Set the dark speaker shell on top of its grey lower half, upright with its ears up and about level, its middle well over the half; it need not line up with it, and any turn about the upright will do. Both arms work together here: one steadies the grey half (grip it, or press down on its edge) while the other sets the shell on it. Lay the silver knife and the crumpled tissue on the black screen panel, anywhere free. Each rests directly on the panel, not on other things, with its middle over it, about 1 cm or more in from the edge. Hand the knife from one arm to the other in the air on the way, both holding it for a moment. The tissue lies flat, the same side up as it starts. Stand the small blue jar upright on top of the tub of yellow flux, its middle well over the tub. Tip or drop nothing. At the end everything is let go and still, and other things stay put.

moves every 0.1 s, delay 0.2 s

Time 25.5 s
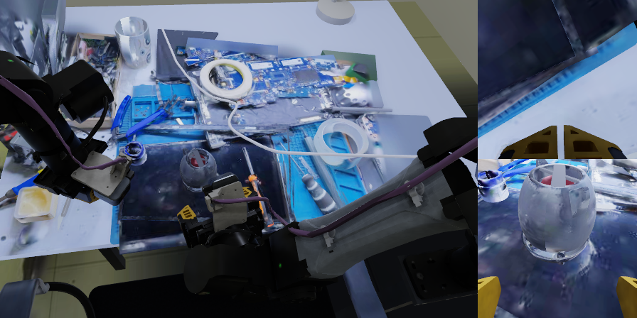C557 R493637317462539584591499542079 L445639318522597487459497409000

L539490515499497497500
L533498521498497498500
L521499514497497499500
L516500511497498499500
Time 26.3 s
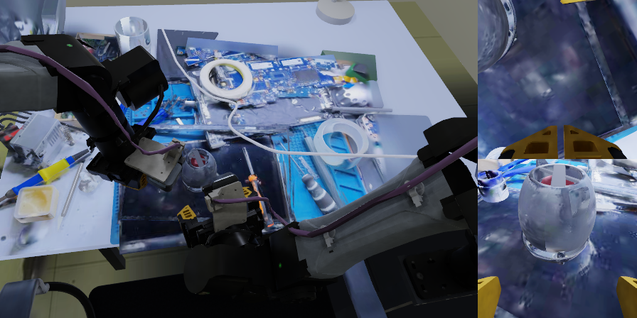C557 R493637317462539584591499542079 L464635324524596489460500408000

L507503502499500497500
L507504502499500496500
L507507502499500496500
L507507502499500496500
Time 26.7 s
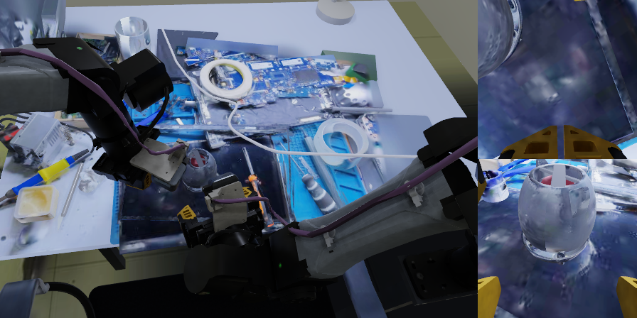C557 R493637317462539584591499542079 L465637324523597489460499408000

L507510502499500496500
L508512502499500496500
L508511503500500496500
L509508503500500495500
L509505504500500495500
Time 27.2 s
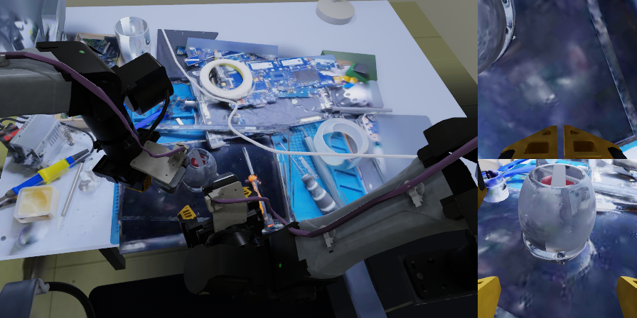C557 R493637317462539584591499542079 L464639324522597488460498408000

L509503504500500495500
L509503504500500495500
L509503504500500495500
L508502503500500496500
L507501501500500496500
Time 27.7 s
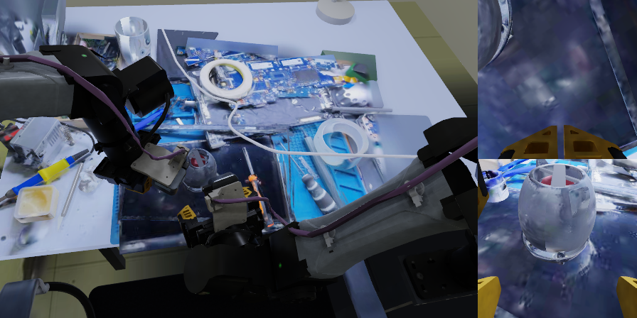C557 R493637317462539584591499542079 L465640324523597488460498408000

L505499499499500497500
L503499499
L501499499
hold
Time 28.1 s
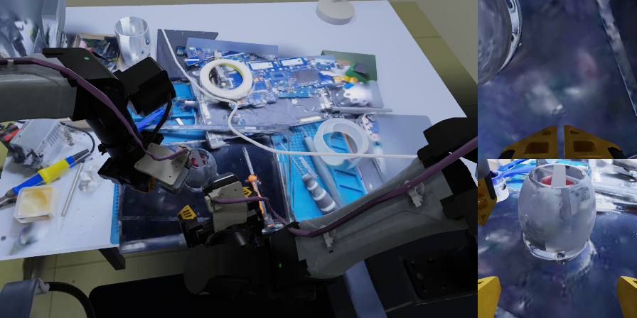C557 R493637317462539584591499542079 L466641325525596488460499408000

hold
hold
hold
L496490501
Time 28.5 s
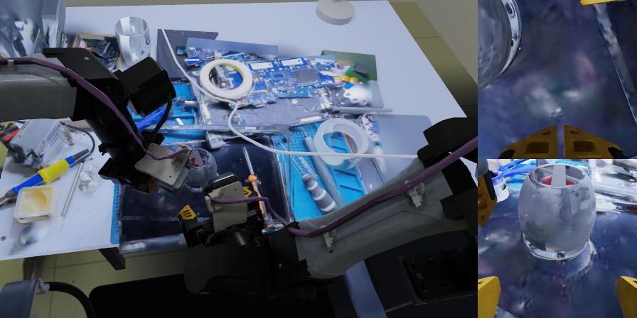C557 R493637317462539584591499542079 L466641324526596487460499408000

L492480503
L486465504501498501540
L480450504501497501540
L468446507502495502540
L458445508504494502531
L451448508505493503521
L460463503504495504506
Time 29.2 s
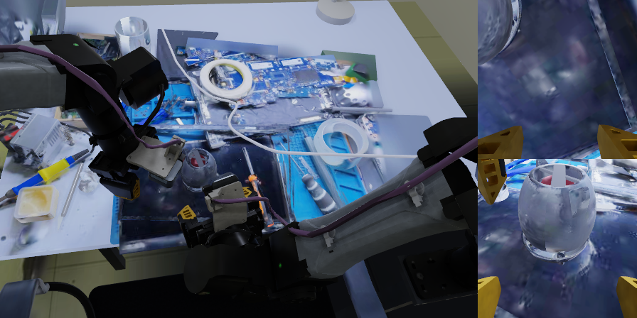C557 R493637317462539584591499542079 L462635325525596487463496407056

L457479501503495507500
L457491500502495508500
L453493501502495508500
L458488506505495506500
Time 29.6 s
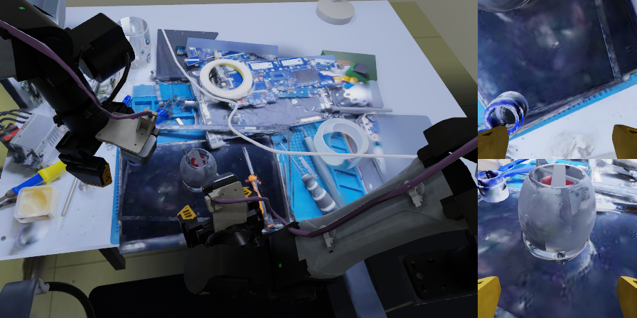C557 R493637317462539584591499542079 L452628327524596490470497405069

L468483507507497503500
L475482506507498502500
L480483507508499502500
L481485509508499502500
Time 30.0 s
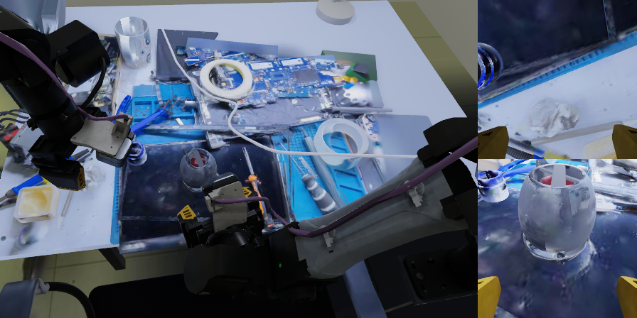C557 R493637317462539584591499542079 L441630327519598488476493403069

L481485509507499502500
L482484509507499501500
L482484508507500501500
L483484507507500501500
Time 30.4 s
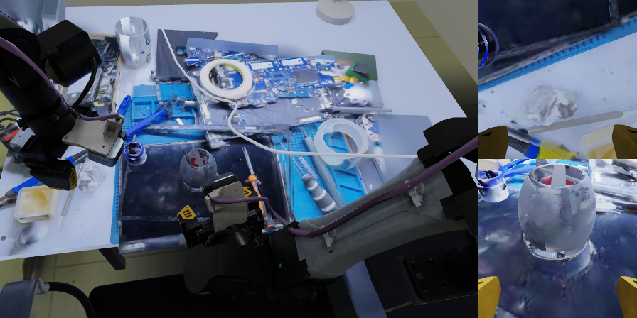C557 R493637317462539584591499542079 L438631328517598489479493403069

L485483507508501501500
L488483507508501501500
L490483506507501501500
L491483506507501500500
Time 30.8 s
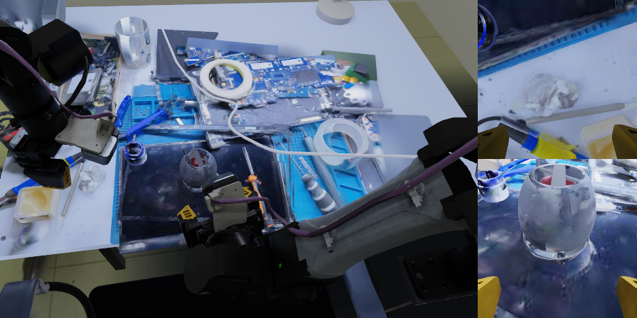C557 R493637317462539584591499542079 L435631328517598490481493402069

L491483506507502500500
L491483506507502500500
L491483506507502500500
L493485505506501500500
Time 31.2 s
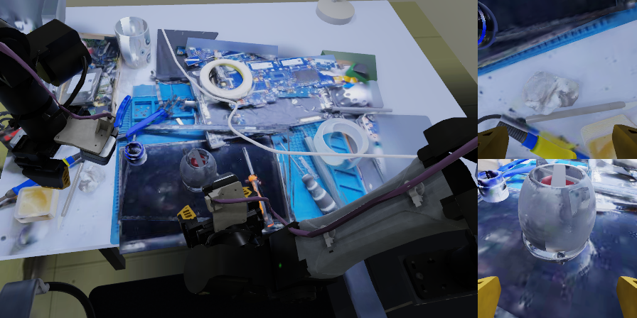C557 R493637317462539584591499542079 L434631328517598491480494402069

L496491503504501501500
L498498501
L499503500
L500503499
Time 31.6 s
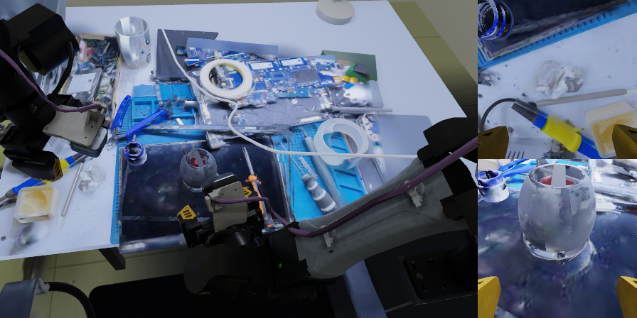C557 R493637317462539584591499542079 L433626330517598496480500402069

L500502499
L501502499
L501502499
L500502499
L501502499
L501502499
L501502499
L505511498
L509520497
L512529497
L514538496499501500500
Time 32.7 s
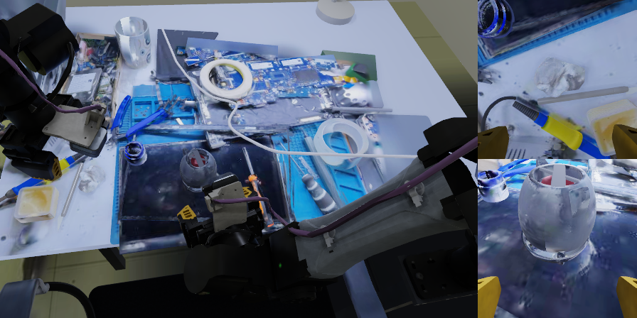C557 R493637317462539584591499542079 L433626330517599497479501402069

L515535497
L513528499
L511522502
L509520501
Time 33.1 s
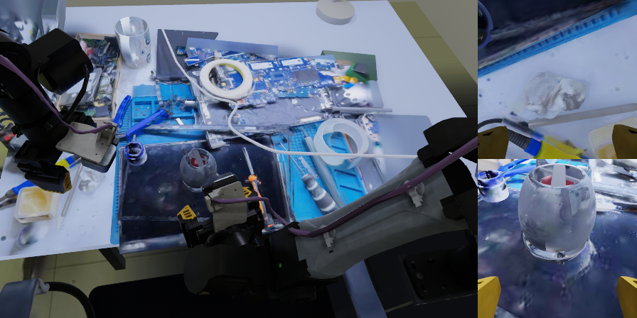C557 R493637317462539584591499542079 L435635329515599495477499403069

L507522500
L506524498
L506521498
L506518498
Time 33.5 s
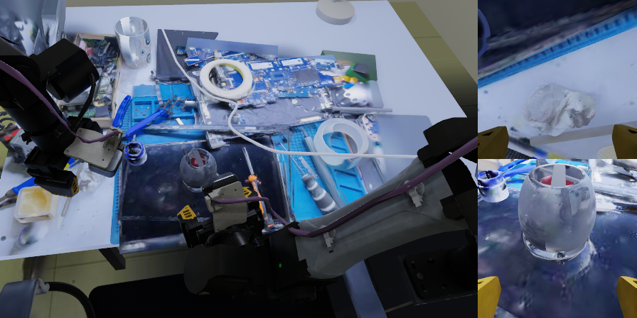C557 R493637317462539584591499542079 L436639329516599496477500403069

L506513499
L505511498
L504510498
L503510497
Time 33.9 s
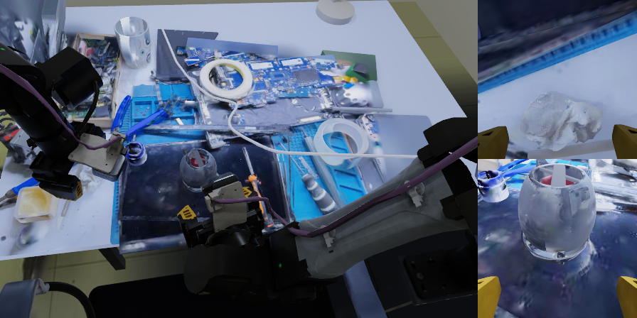C557 R493637317462539584591499542079 L436642330517599497477501403069

L503510496498498501495
L503510496498498501495
L502509496498499501492
L502505498499499500492
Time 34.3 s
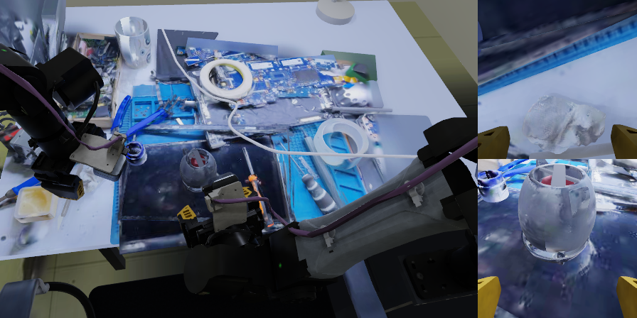C557 R493637317462539584591499542079 L437643330517599497477501403066

L501501499500499500492
L500501499500499500492
L500501499499500500492
L500501498499500500492
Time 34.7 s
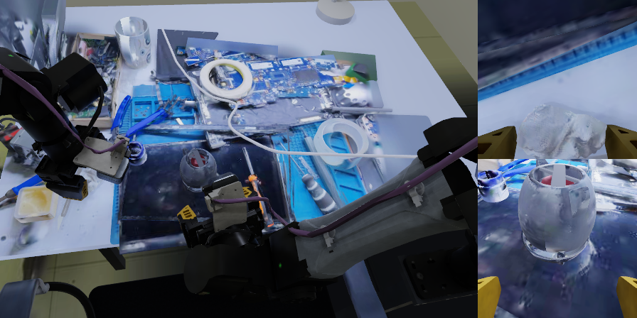C557 R493637317462539584591499542079 L437644329516599496479500402057

L500501498499500500495
L500501498499500500495
L501496498499500500506
L502491498
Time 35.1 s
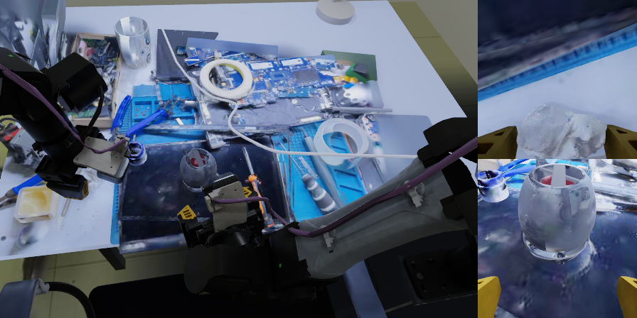C557 R493637317462539584591499542079 L437644329517599496479500402055

L504484496
L506477494
L509469491
L511460492
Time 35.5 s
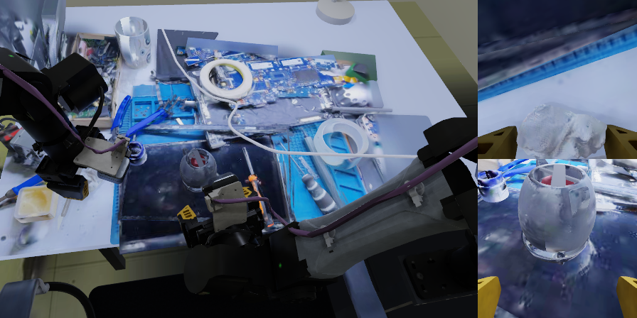C557 R493637317462539584591499542079 L438644328516599495479499402055

L508463497
L504467500502499498500
L500471502503499498500
L501472503503499497500
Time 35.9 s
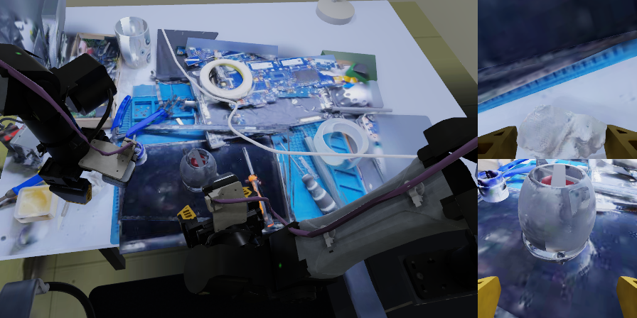C557 R493637317462539584591499542079 L440641326514599493478497403055

L501472505504500497500
L501472505504500497500
L502474505504500497500
L502482505503500498500
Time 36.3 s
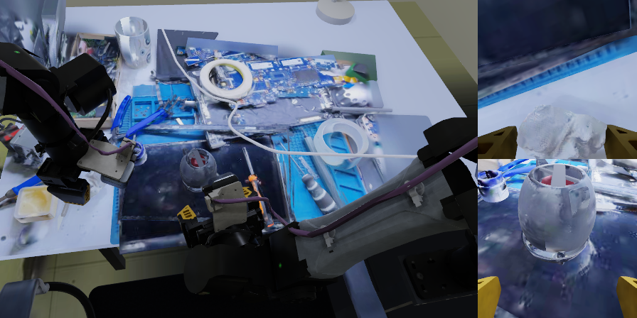C557 R493637317462539584591499542079 L440640325514599493478496402055

L500493502
L498502500
L498505499
L499504500
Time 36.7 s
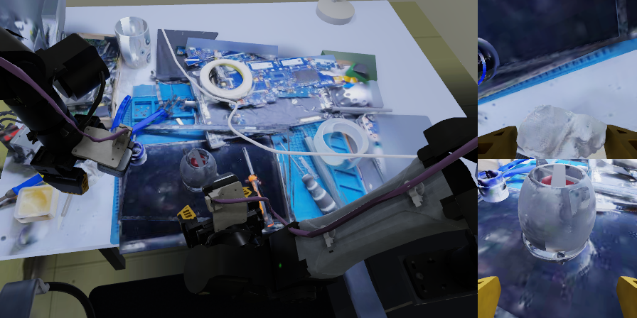C557 R493637317462539584591499542079 L441633326517598497478500402055

L499504500
L499504500
L500504500
L500504500
L500504500
L499504500
L499504500
L511501500499502500500
L522498500499504499500
L535495500499506498500
L544493497498508498500
L537495493497507498500
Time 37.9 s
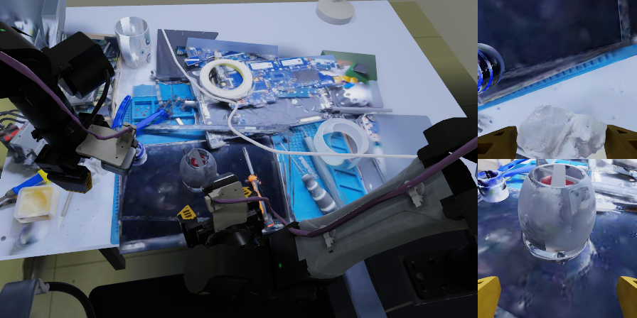C557 R493637317462539584591499542079 L444633327517598497477501403055

L536500492496507499500
L532504491495506499500
L532505492495506499500
L525512491495505499500
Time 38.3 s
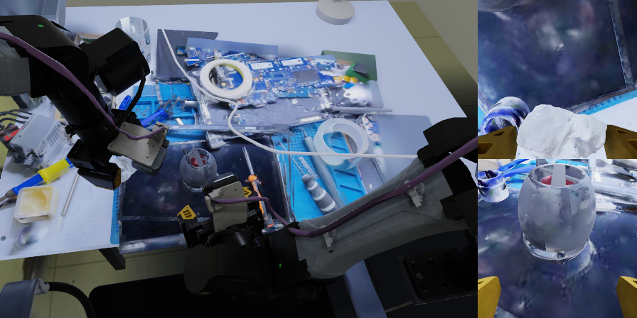C557 R493637317462539584591499542079 L457630328519598497469503405055

L518516490495504499500
L513518492495503499500
L511515494496502499500
L511513496497502498500
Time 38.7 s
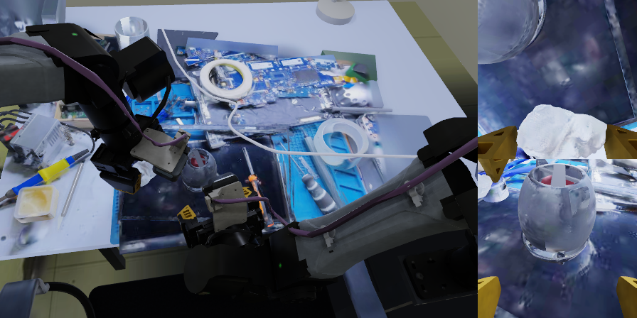C557 R493637317462539584591499542079 L464633327519598495465502406055

L510510497498502497500
L511510497499502496500
L510512498499502496500
L510516497499502497500
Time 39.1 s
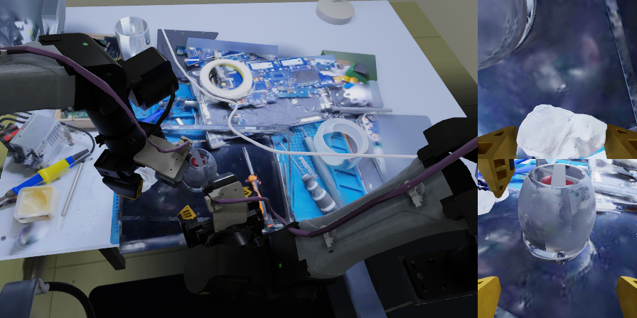C557 R493637317462539584591499542079 L464636326517598493465499406055

L508518496498502497500
L508517496498502498500
L507515495498502498500
L508513496498502498500
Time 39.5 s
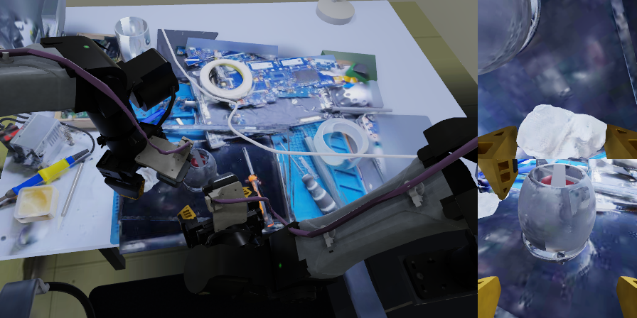C557 R493637317462539584591499542079 L464637327519598493465500406055

L507511496498502498500
L507511495498502498500
L508510496498502498500
L506509496
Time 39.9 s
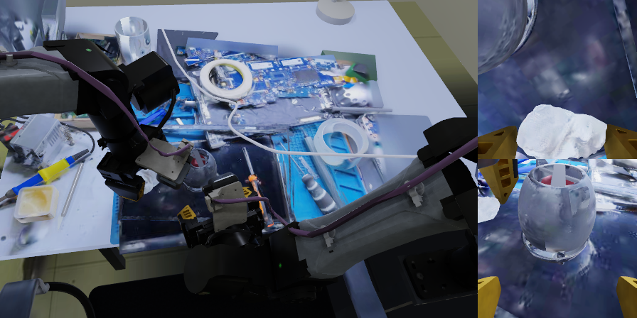C557 R493637317462539584591499542079 L464639326518598493465499406055

L504506497
L502502498
hold
hold
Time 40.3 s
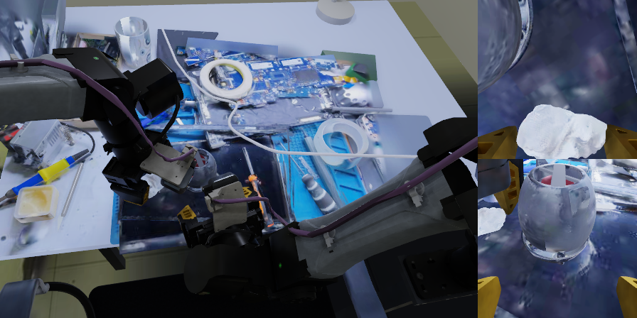C557 R493637317462539584591499542079 L466641326520598491464499407055

hold
hold
L499501500
L500503500
L500503500
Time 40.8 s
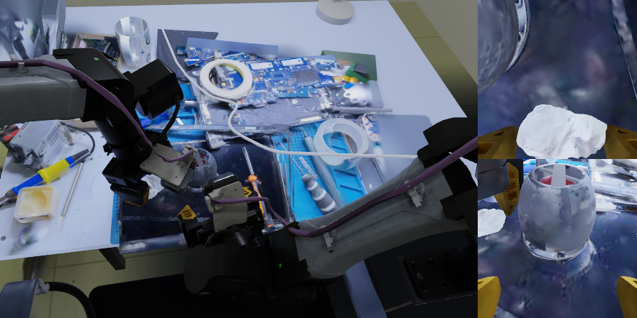C557 R493637317462539584591499542079 L466641325520598491463499407055

L500502501
L500502501501500500516
L500501501501499500516
L500501501500499500510
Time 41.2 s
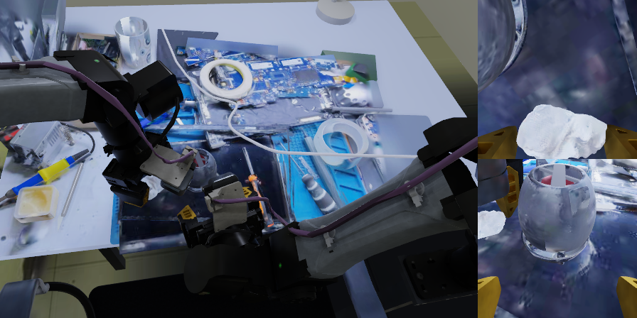C557 R493637317462539584591499542079 L466642325520598491463499407058

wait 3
L499494502
L497490502
L496485503
L494481503
L490469505
L487458505
L484451505501494500500
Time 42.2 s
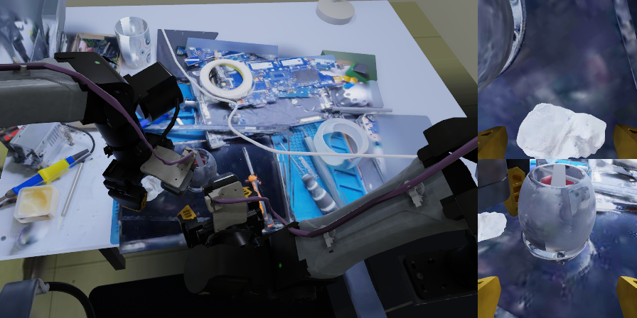C557 R493637317462539584591499542079 L466642325520598491463498407071

L479448506500488501500
L475450505500481503500
L475454505500474504500
L474462504500471505500
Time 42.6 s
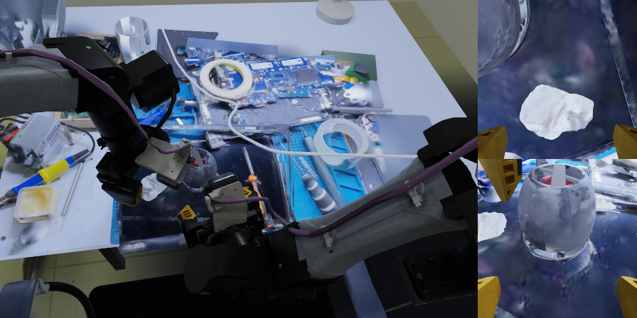C557 R493637317462539584591499542079 L464635325519598490468496405071

L473469504501468506500
L470476504500467508500
L468481503500466509500
L468484504500466509500
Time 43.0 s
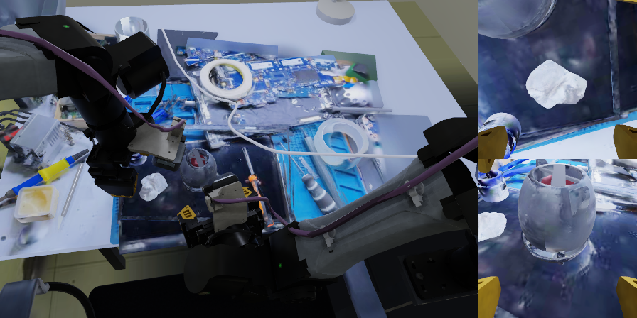C557 R493637317462539584591499542079 L461630326518598493489495401071

L468485503500466508500
L469484504500466508500
L470484505501466508500
L471484505501466508500
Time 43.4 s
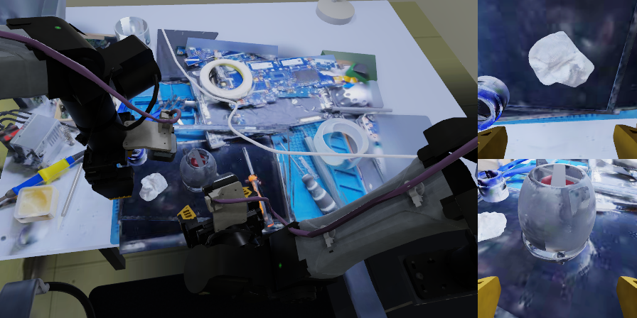C557 R493637317462539584591499542079 L455631325512599494517492402071

L470485503501467508500
L470485503501467508500
L469485503501466508500
L469486503501466508495
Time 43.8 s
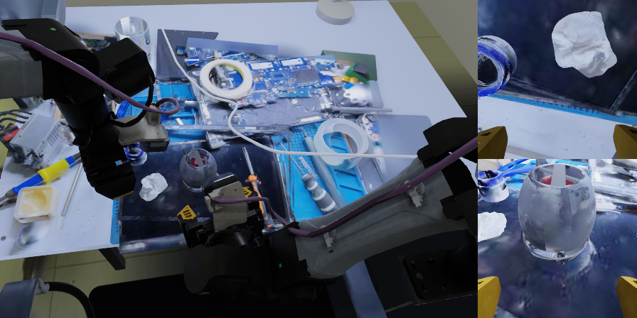C557 R493637317462539584591499542079 L451632325507600495544492411071

L469486503501466509495
L469486502501467509492
L469486502501467509492
L468488501501467510492
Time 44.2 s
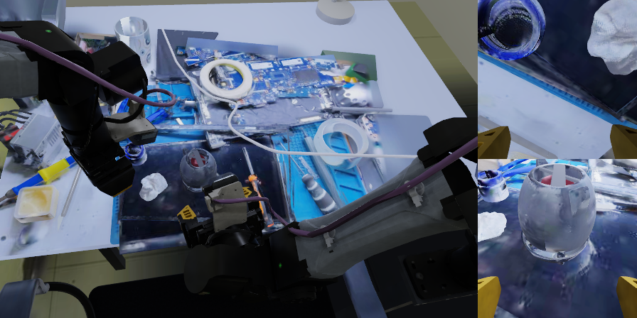C557 R493637317462539584591499542079 L447634325503600495568494427065

L468487501501467510492
L468487501501467510492
L468488500501468510492
L472487500501475508492
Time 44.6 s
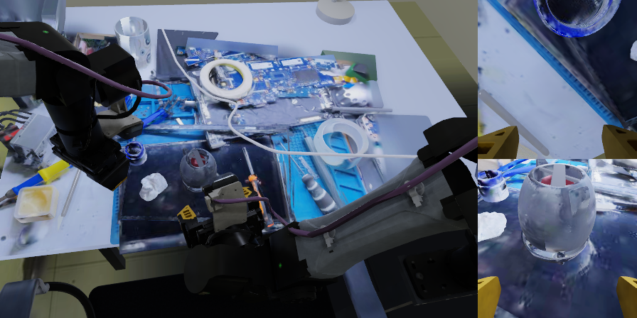C557 R493637317462539584591499542079 L442635325499600493586497449053

L473487500501478508492
L474486500501479508492
L473486500501479508492
L474487499501482508492
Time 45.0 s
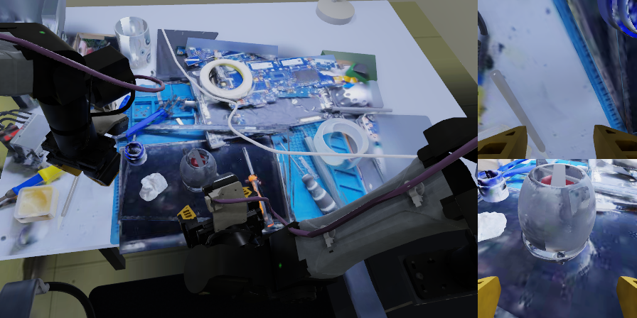C557 R493637317462539584591499542079 L439636325496600491596501470039

L474487499501483508492
L474487499501482508492
L476486499501486507492
L477486499501489507492
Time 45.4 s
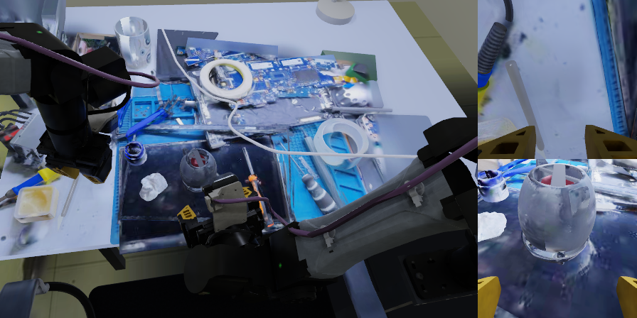C557 R493637317462539584591499542079 L437637325495599490599504484027

L480485499501493506494
L481484499501495506500
L481484499501496505500
L481484499501496505500
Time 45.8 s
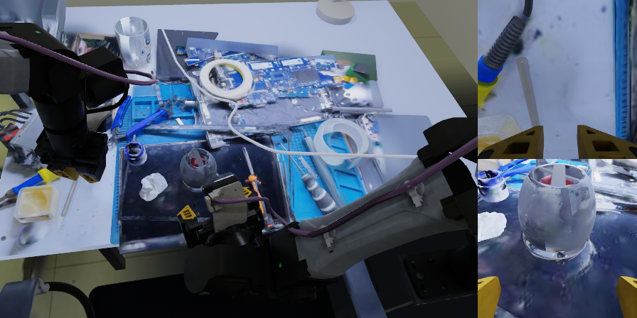C557 R493637317462539584591499542079 L436637325494599489599505490018

L484485500502496504500
L489488500501498503500
L494494499
L498500499
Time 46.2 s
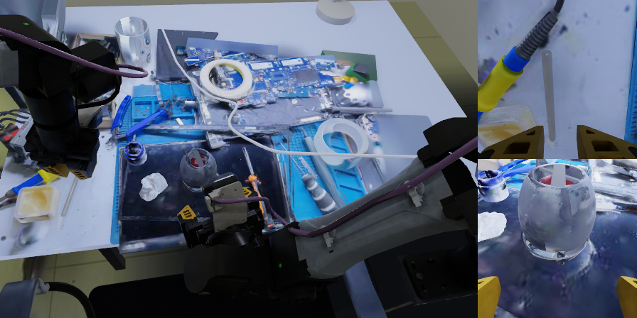C557 R493637317462539584591499542079 L432634325491599490599508493018

hold
L501502501
L502502501
L502502501
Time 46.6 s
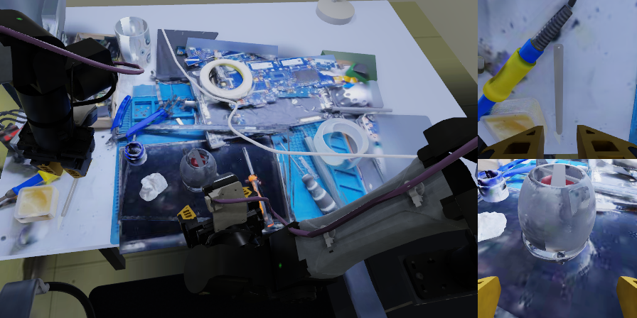C557 R493637317462539584591499542079 L431633324489599490599510493018

L502502501
L502502501
L502502501
L502502501
L502502501
L501508502
L500515502
L499520502
L499524502
L500524503
L501523504
L501524503
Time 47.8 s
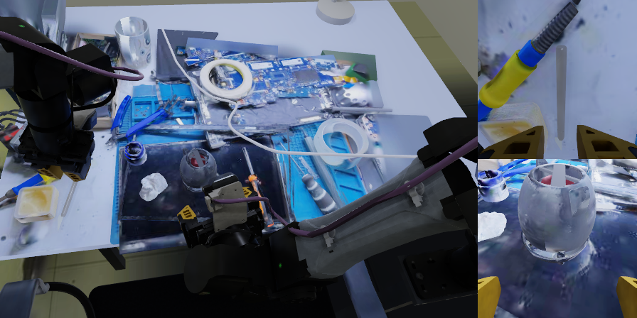C557 R493637317462539584591499542079 L430635324489599489599510494018

L501525503
L501524502
L502523502
L502520501
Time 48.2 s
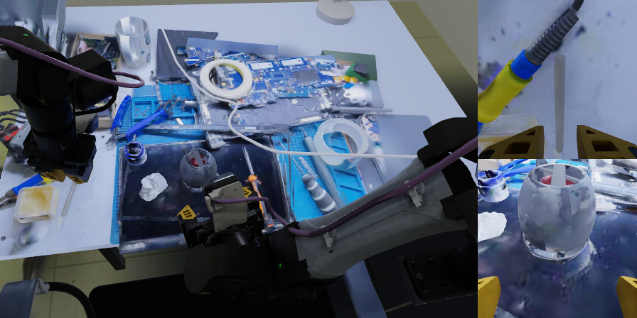C557 R493637317462539584591499542079 L430639325490599490599510494018

L502518501
L501516500
L501515500
L500514499499500501495
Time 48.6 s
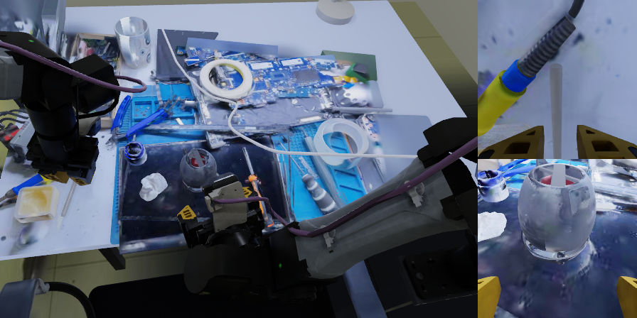C557 R493637317462539584591499542079 L430641325490599491599509494018

L500514499499500501495
L500514499499500501493
L500512499499500501494
L501507500500500500495
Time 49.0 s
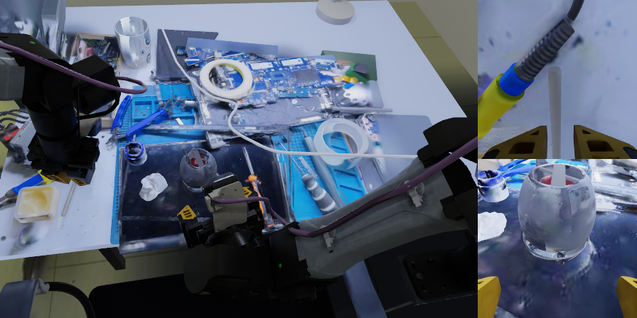C557 R493637317462539584591499542079 L430642325490599490599509494013

L502507500500500499495
L503507500500500499495
L502508499
L501508499
